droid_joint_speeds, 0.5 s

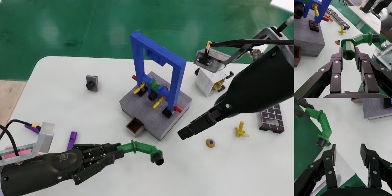R joints 138 -56 -105 61 -49 -82 75, 378 -85 251, -10 48 -87, 59 -67 -44, 45. L joints -57 33 62 -55 9 72 9, 341 87 190, 33 -92 -22, -73 -40 56, 22. Camera 238 -3 651, 49 4 -87, 2 -100 -3

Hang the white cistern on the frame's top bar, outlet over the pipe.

[0.14, 0.23, -0.15, 0.10, -0.04, 0.11, 0.25, 0.51, 0.20, 0.01, -0.05, -0.16, -0.26, -0.20, -0.15, 0.90]
